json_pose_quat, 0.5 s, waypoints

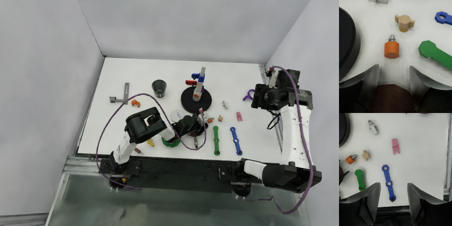R 268 -341 252, 56 -5 -83, -7 -100 1, 45. L 267 -132 29, 52 -80 -28, -84 -54 0, 49. Camera -159 42 930, 47 3 -88, 6 -100 0
{"right": {"position": [0.268, -0.341, 0.252], "rotation": [0.014, 0.955, -0.032, 0.295], "gripper": 0.045}, "left": {"position": [0.267, -0.132, 0.029], "rotation": [0.285, 0.703, -0.383, 0.527], "gripper": 0.049}}

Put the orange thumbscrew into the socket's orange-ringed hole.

{"right": {"rotation": [0.014, 0.955, -0.031, 0.294], "gripper": 0.046}, "left": {"position": [0.284, -0.155, 0.021], "rotation": [0.284, 0.704, -0.384, 0.526], "gripper": 0.048}}
